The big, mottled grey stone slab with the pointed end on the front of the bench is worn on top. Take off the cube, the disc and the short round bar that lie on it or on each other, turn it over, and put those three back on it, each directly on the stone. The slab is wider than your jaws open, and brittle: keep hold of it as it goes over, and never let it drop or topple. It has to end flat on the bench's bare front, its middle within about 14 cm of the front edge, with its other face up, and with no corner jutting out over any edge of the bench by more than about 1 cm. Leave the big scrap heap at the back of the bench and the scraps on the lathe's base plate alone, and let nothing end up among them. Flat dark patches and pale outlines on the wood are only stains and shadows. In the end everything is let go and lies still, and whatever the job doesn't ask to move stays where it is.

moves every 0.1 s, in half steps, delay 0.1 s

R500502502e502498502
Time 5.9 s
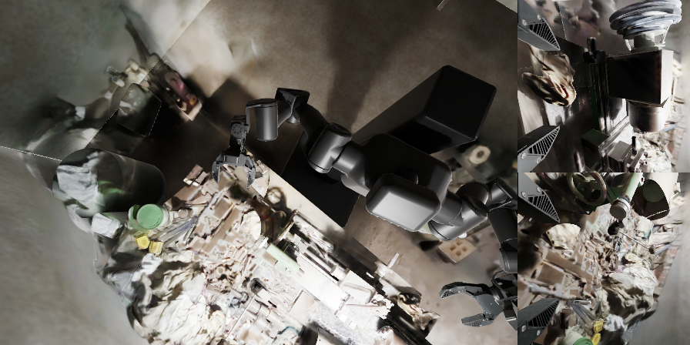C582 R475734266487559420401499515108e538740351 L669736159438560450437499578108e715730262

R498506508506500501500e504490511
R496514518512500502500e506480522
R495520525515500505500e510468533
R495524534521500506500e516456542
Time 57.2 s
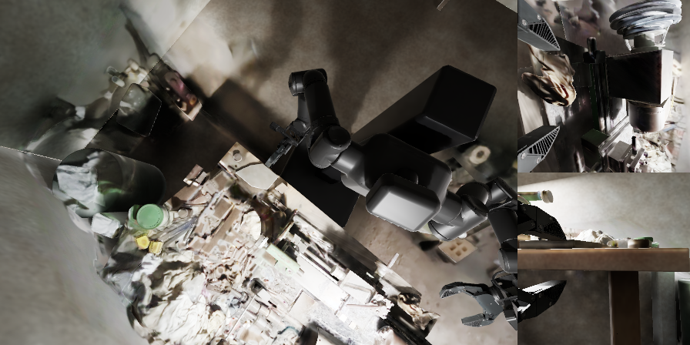C582 R511802299436500423503600498064e550717369 L669736159438560450437499578108e715730262

R518500520
R515502517e518494504
R513492515504498501500e512482509
R510482519507494504500
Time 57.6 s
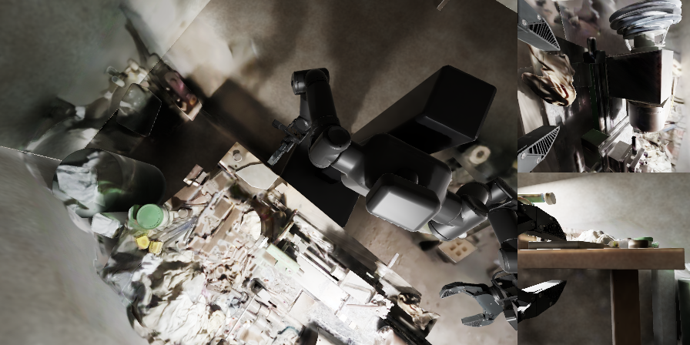C582 R514801301436500423503600498064e551714370 L669736159438560450437499578108e715730262

R511460517517484508500
R505440513524478513500
R504442511526476514500
R505450507528476514500e469416510
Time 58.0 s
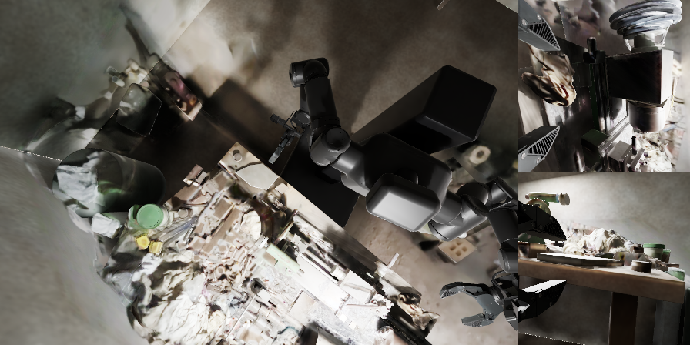C582 R516791303449509414492599515064e546700372 L669736159438560450437499578108e715730262

R501458504528476514500e471424504
R499464506526476514500
R500470502526474514500
R500474500528474514500
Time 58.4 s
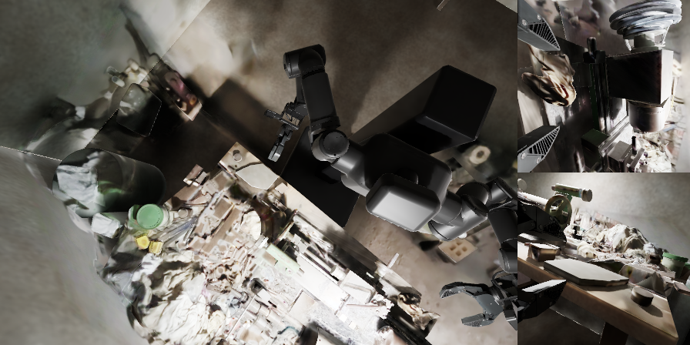C582 R516785304462520410480593529064e539687372 L669736159438560450437499578108e715730262

R500476498528474514495
R500476498528474514495
R498478498526474514494
R498482498526474514500e466440475
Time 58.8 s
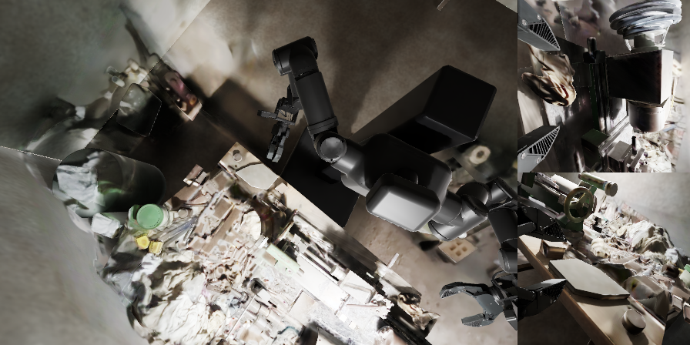C582 R515780303477536409461582542059e529673367 L669736159438560450437499578108e715730262

R498484498528474514500e471440472
R494482499527476516500
R496482497526476514500
R497484495526476514500
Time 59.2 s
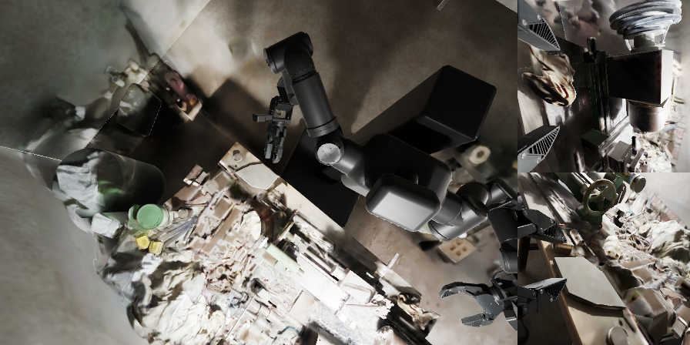C582 R515777303487549414447569548058e523663362 L669736159438560450437499578108e715730262

R497486495528474514500
R495486495528474514500
R493486494526474514500
R493486494526474514500
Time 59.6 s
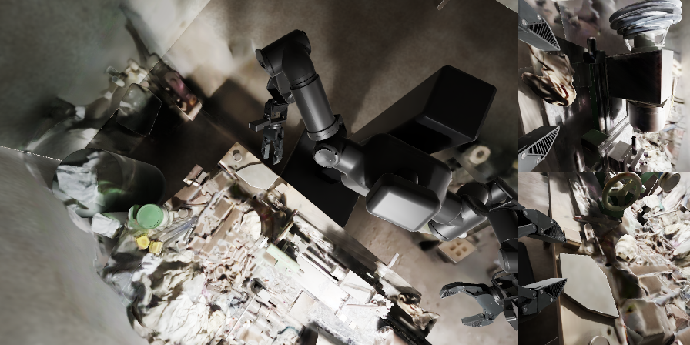C582 R514775301496564424431553549058e520651353 L669736159438560450437499578108e715730262

R493486494525476515500
R493486493525476515500
R495486493528474514500
R494486491528474514500
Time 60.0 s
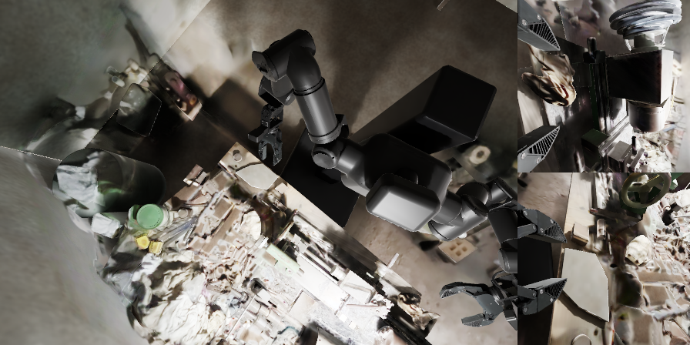C582 R512772301501578438418536544058e521639344 L669736159438560450437499578108e715730262

R494486491525474515500e525450456
R496486491525474515500e534454464
R494490491514484509500
R499494494504494503500
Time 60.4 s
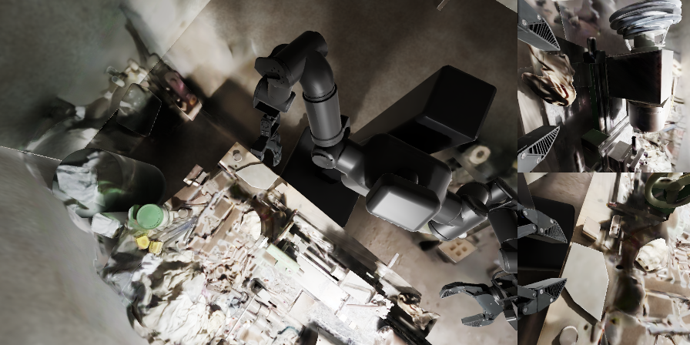C582 R511770299502587451409521535058e525631337 L669736159438560450437499578108e715730262

hold
hold
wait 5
R490508510502496500500e493506503
R460528537510486502500e480518510
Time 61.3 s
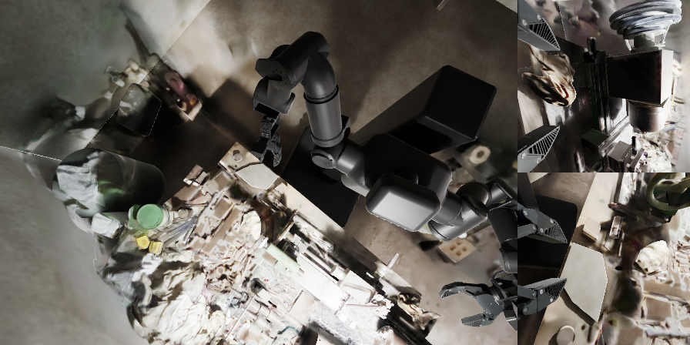C582 R509771302503588453408520533058e523632337 L669736159438560450437499578108e715730262

R419546565521478506500e466532517
R377550571524474513500e459540520
R355542558521476517500e458544518
R364528537517482516500e462540515
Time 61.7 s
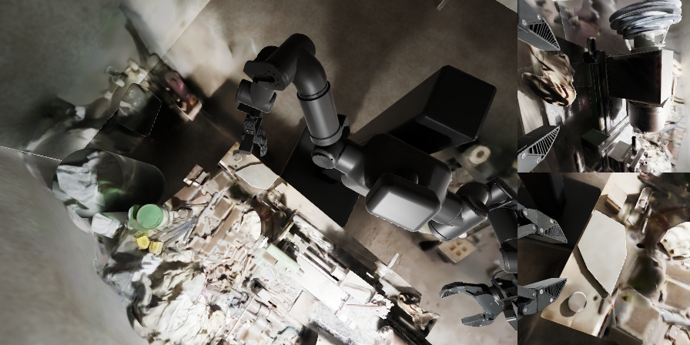C582 R489780315502595468403509521058e518637339 L669736159438560450437499578108e715730262

R405514517510488512500e478526508
R459504500503496507500e491512504
R492502498
hold
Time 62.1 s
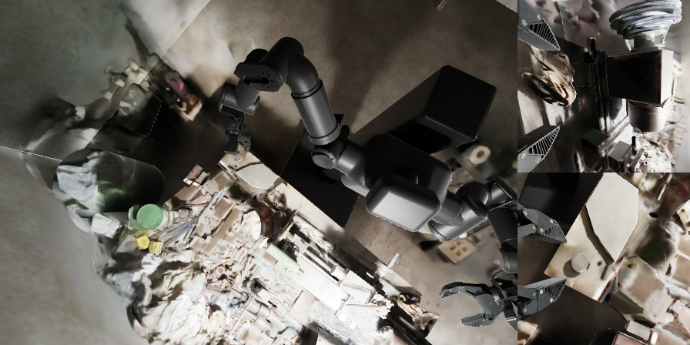C582 R477782318498596473402503517058e514641340 L669736159438560450437499578108e715730262

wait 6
R498508491
R497518483
R499516484
R499516484
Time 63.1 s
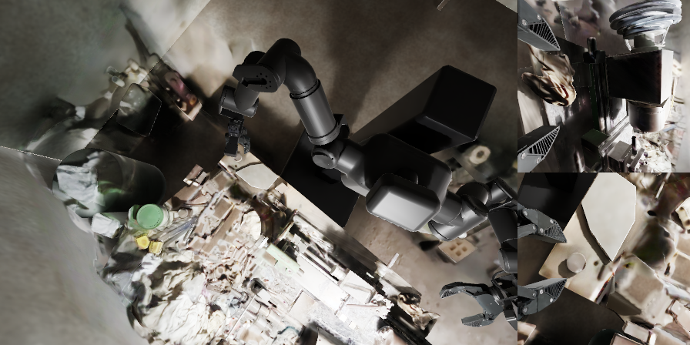C582 R477784315498596472402503517058e512643341 L669736159438560450437499578108e715730262

R497520483
R499518484
R499518485
R497520485
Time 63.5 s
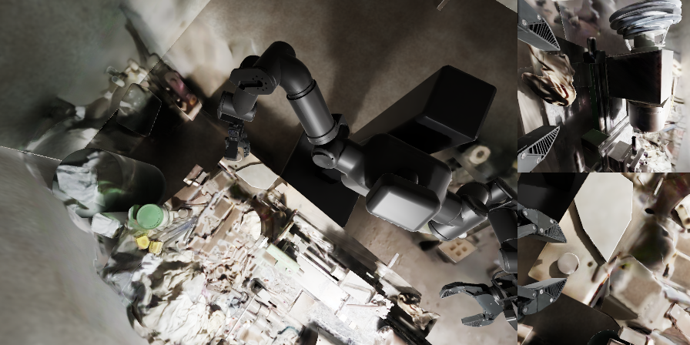C582 R476788312498596472402503517058e509646341 L669736159438560450437499578108e715730262

R499516485
R500518490
R499524494
R503526496
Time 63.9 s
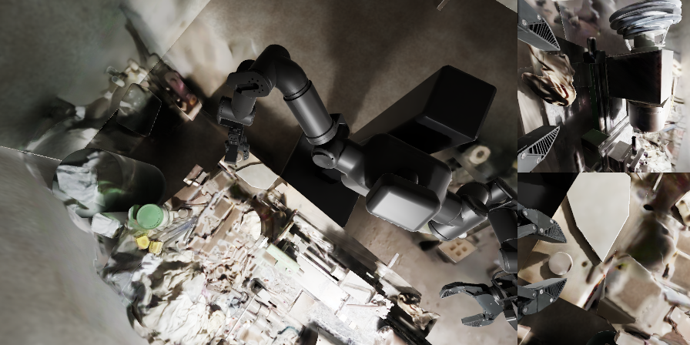C582 R476793309498596472402503517058e506650341 L669736159438560450437499578108e715730262

R502526500
R502516502500500498469
R502506502500500500469
R500500502500500500478
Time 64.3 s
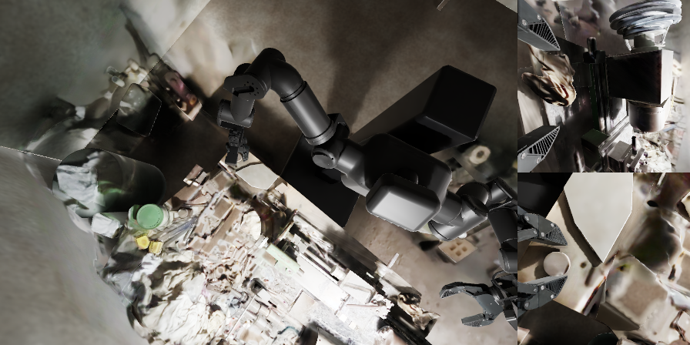C582 R476795309498596472402503517039e505652341 L669736159438560450437499578108e715730262

R502500500500498500488
R502500500500498500488
R502500500500500500488
R509480496500496500490
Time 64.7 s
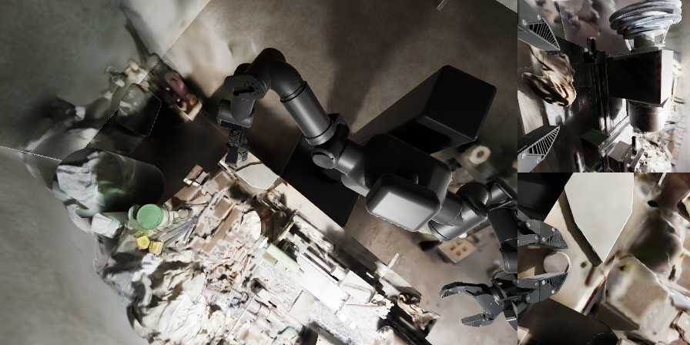C582 R476795309499596472401503516039e506650340 L669736159438560450437499578108e715730262

R516460491500492500490
R531448480500482500490
R548448473500474502490
R532468482500484502490
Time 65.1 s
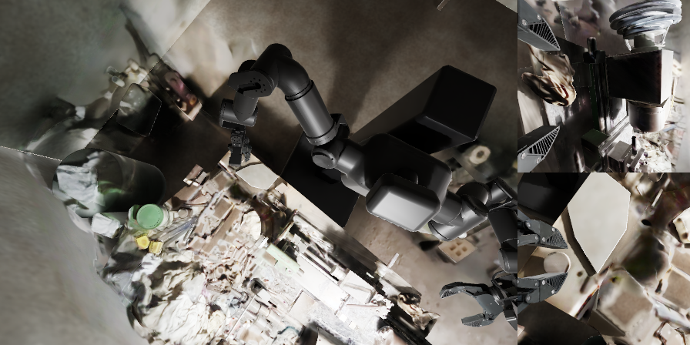C582 R483786305502596472400503505039e509645340 L669736159438560450437499578108e715730262

R509490494
hold
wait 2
R511500494500494500490e500500498
R542502476500478498490e500500500
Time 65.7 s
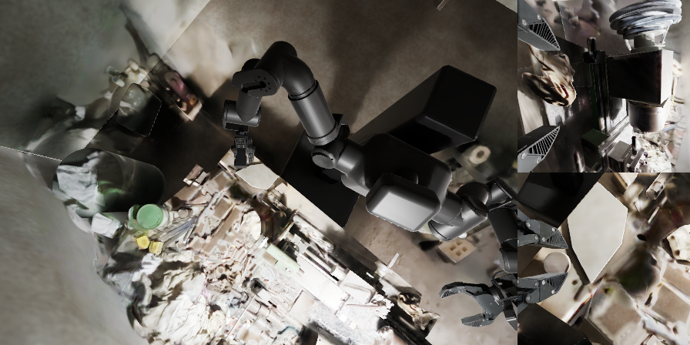C582 R486785304503596472400503499039e511643339 L669736159438560450437499578108e715730262

R572502458500460498490e500500500
R583500446498452500490e500502502
R574496450496456501490e500502502
R549496463495470503490e500502502
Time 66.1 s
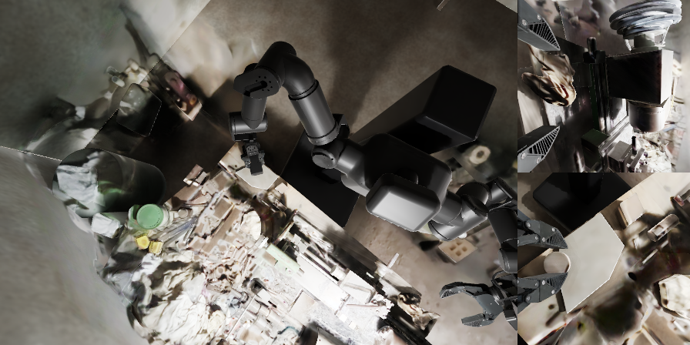C582 R500785296511596474405503470039e511643339 L669736159438560450437499578108e715730262

R520498484498488502490e500502502
R503500495
hold
hold
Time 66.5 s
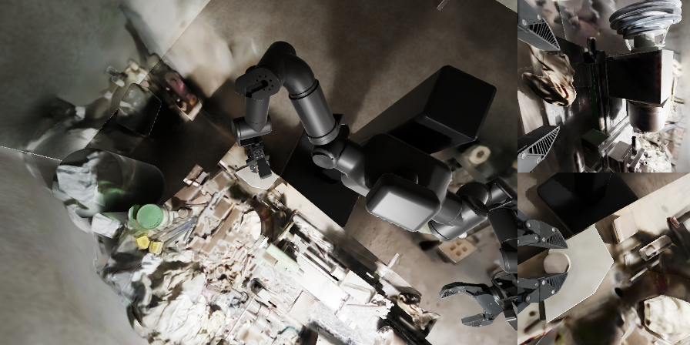C582 R502785294512596474406502466039e510643339 L669736159438560450437499578108e715730262

hold
R500510498
R500522500
R500522500
R502520500
R502512500500500500514
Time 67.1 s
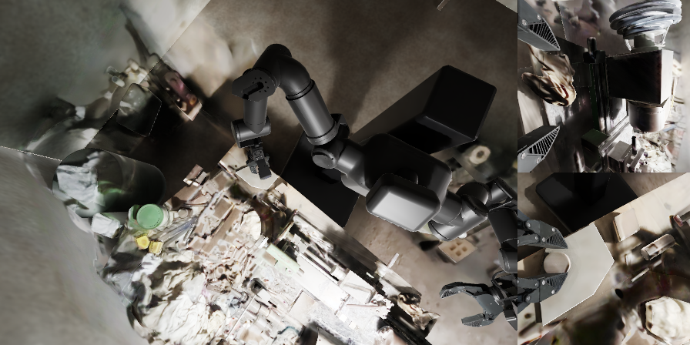C582 R502789293512596473406502465039e508646339 L669736159438560450437499578108e715730262

R502504502500500500513
R499500504500500500510
hold
hold
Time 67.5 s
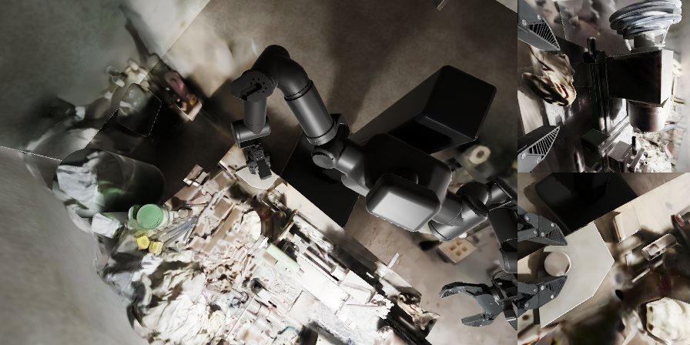C582 R502790293512596473406502465050e509646339 L669736159438560450437499578108e715730262

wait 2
R509480494500494500500
R519460486500490500500
R531452470500482500509
R540452463498476502509
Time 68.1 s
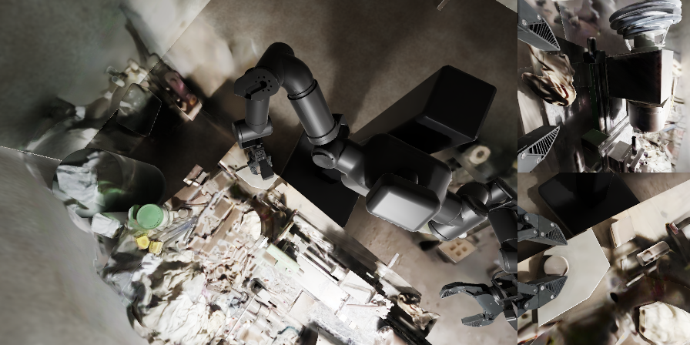C582 R506783291514596475409503459052e511642339 L669736159438560450437499578108e715730262

R525472477498484502507
R510492492
R500500498
hold
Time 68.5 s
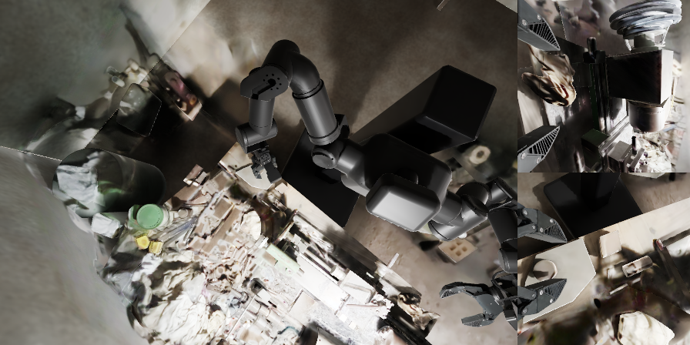C582 R509780288515596475412501452059e513639337 L669736159438560450437499578108e715730262

hold
R524500483500486498500e492506498
R565500450500458498500e474522497
R593496425496436499500e460534494
R575490434494446501500e466530495
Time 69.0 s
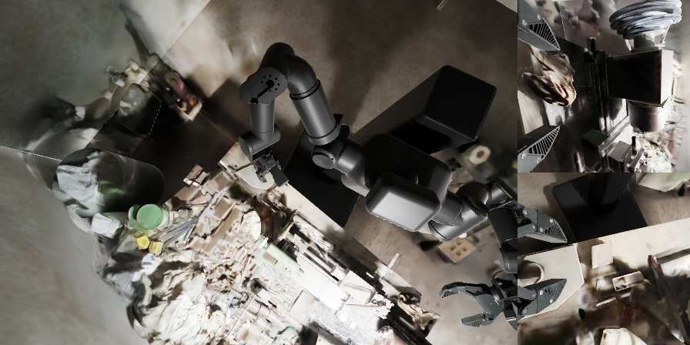C582 R520780281522596481428502431059e510642337 L669736159438560450437499578108e715730262

R532494466496476501500e486514499
R506498489
hold
hold
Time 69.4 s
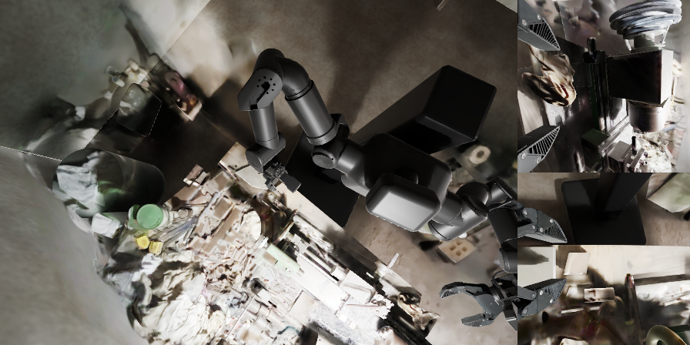C582 R524780276523596481435501424059e506646336 L669736159438560450437499578108e715730262

hold
R506506491
R515514487
R517512487
R519514490
R517516487
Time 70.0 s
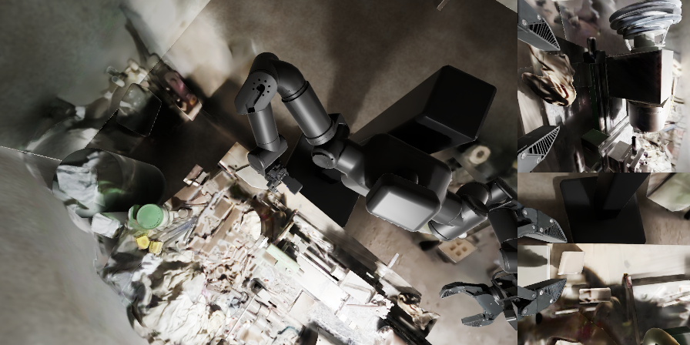C582 R526782274522596481435500424059e503649336 L669736159438560450437499578108e715730262

R519514488
R515516489498502500500
R512520490
R511524496
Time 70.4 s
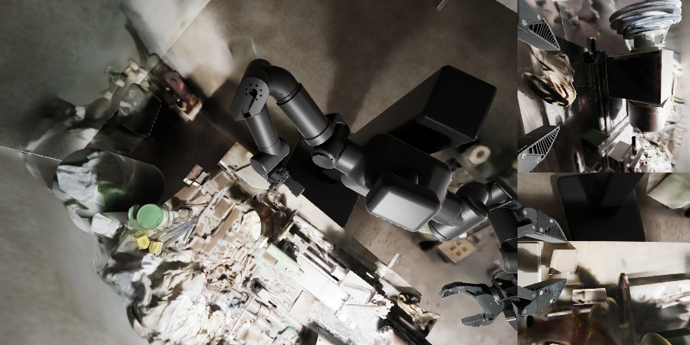C582 R528786272522596480434499425059e499655335 L669736159438560450437499578108e715730262

R507526497
R502526500
R502526502
R502516502502500498470e493526507
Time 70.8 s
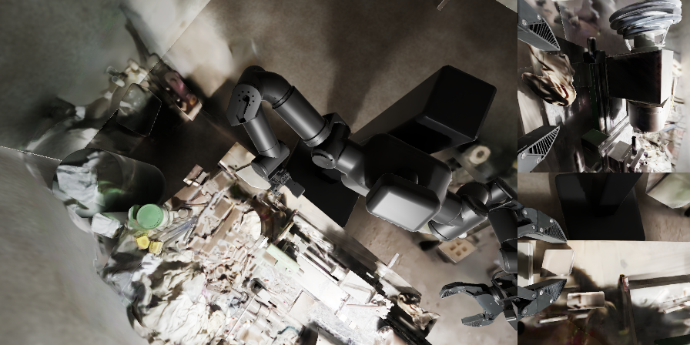C582 R529791272523595481435500424056e495661334 L669736159438560450437499578108e715730262

R502506502502500498470e498516508
R499500496498500500478
R500500498500500500489
R500500498500500500489
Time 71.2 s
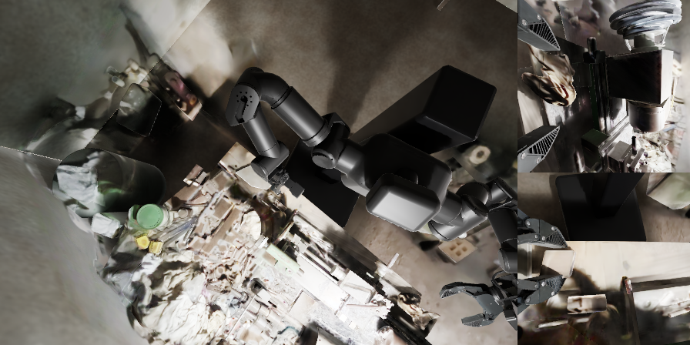C582 R529791272523596481435501424042e495662335 L669736159438560450437499578108e715730262

R500500498500500500488
R491482502
R482464507
R458454516
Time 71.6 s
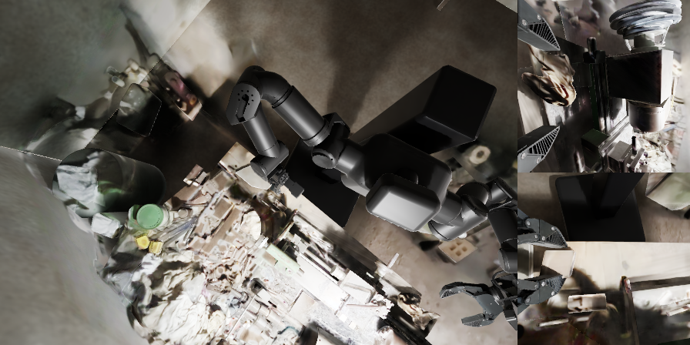C582 R528788273523595481435501424042e498658336 L669736159438560450437499578108e715730262

R444450523
R453472519
R478492508
hold
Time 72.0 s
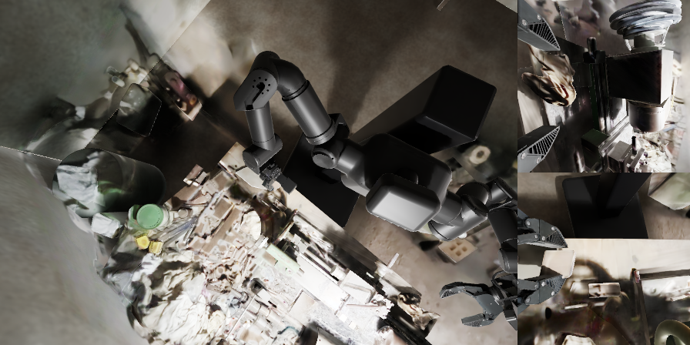C582 R520782276523596481435501424042e505648337 L669736159438560450437499578108e715730262

hold
hold
R491500504
R480502508
R471504512
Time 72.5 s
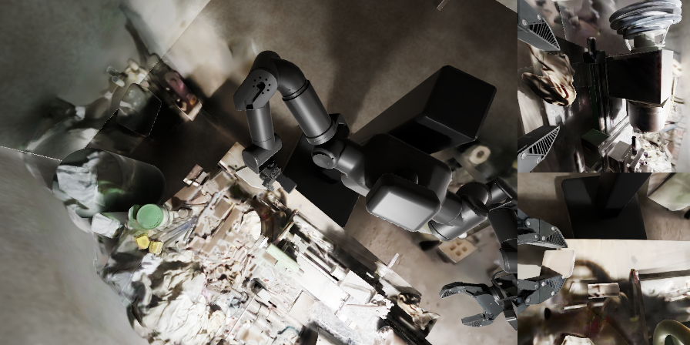C582 R519782276523595481435501424042e505648338 L669736159438560450437499578108e715730262

R471504512
R473504513
R473506513
R472506515
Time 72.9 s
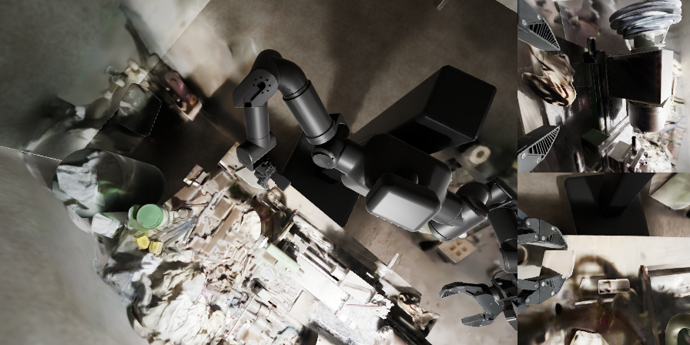C582 R513783278523595481435500424042e506648338 L669736159438560450437499578108e715730262

R472506515500498500490
R475504513
R481514510
R489522506
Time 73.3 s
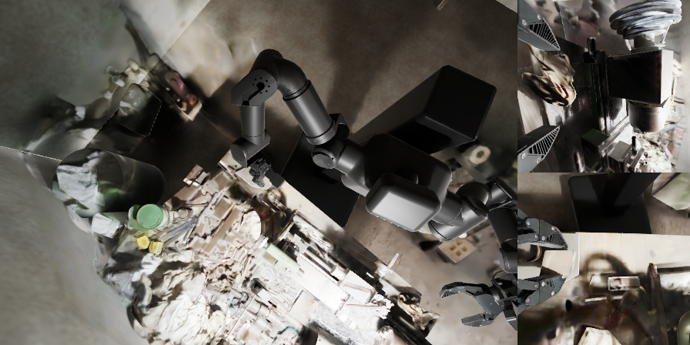C582 R509784280523595481436500423042e505649338 L669736159438560450437499578108e715730262

R495524503
R498522502
R500514502500502500514
R500506500500500500513
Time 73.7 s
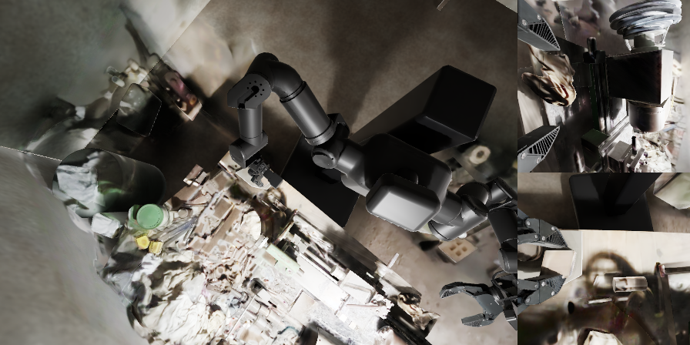C582 R508788280523595481435500424047e503651338 L669736159438560450437499578108e715730262

R500502502500500500510
hold
R497502504
R497502504
